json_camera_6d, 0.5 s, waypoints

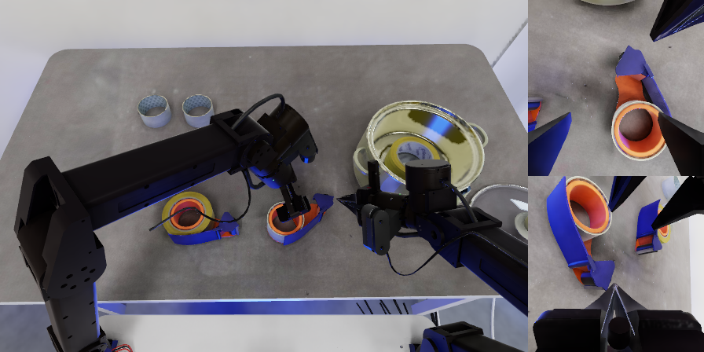R 162 48 652, -62 -9 78, -14 -97 -22, 0. L 57 28 657, 39 36 85, 28 83 -48, 89. Camera 687, 0 -51 -86
{"right": {"position": [0.162, 0.048, 0.652], "rotation": [-0.774, 0.244, -0.584, -0.136, -0.965, -0.222], "gripper": 0.000}, "left": {"position": [0.057, 0.028, 0.657], "rotation": [0.875, -0.429, -0.223, 0.284, 0.829, -0.482], "gripper": 0.089}}

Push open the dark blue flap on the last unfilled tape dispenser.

{"right": {"position": [0.161, 0.048, 0.650], "rotation": [-0.770, 0.243, -0.591, -0.136, -0.966, -0.220], "gripper": 0.000}, "left": {"position": [0.059, 0.030, 0.660], "rotation": [0.876, -0.430, -0.220, 0.281, 0.824, -0.493], "gripper": 0.090}}
